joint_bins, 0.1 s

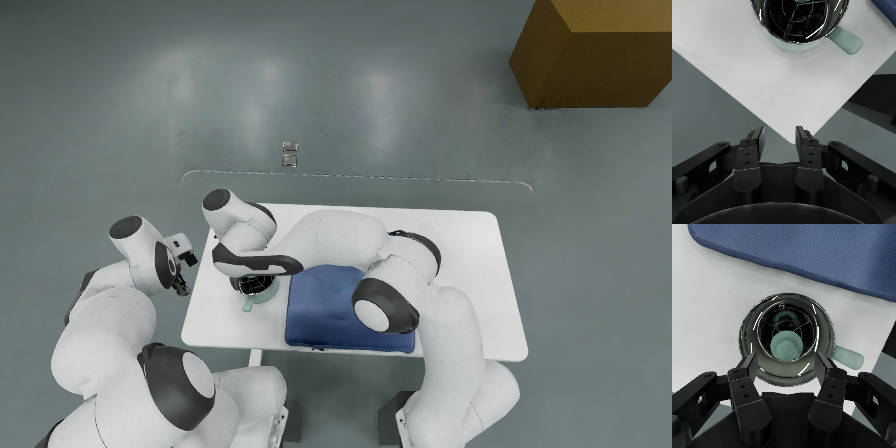R joints 30 35 30 -91 -20 120 96, 409 303 186, 1 -1 -100, -97 -26 -1, 58. L joints 11 -23 26 -155 13 133 31, 308 475 209, 0 -1 -100, -77 -64 1, 34. Camera -80 12 1181, 53 2 -84, 3 -100 0

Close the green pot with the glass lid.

127 125 129 128 129 125 127 173 128 128 128 128 128 128 128 101
